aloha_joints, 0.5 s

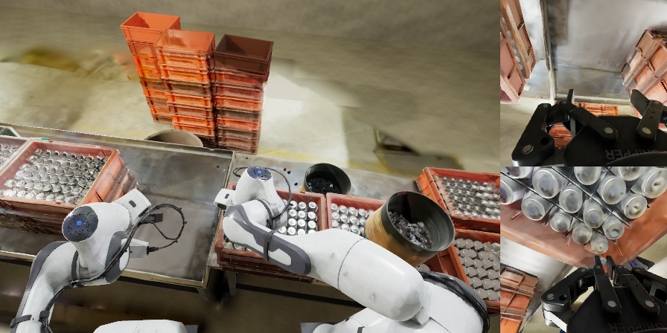R joints 26 -14 17 -133 25 122 -85, 311 81 271, -13 28 -95, -92 -40 0, 14. L joints 1 -64 8 -161 6 127 3, 348 359 362, 49 0 -87, 1 100 1, 88. Camera -42 33 1126, 62 -3 -78, -2 -100 3
[0.016, -1.121, 0.145, -2.815, 0.110, 2.211, 0.059, 0.99, 0.446, -0.252, 0.299, -2.314, 0.444, 2.122, -1.485, 0.16]

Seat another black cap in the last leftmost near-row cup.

[0.016, -1.121, 0.145, -2.815, 0.110, 2.211, 0.059, 1.00, 0.435, -0.260, 0.305, -2.320, 0.448, 2.121, -1.493, 0.00]
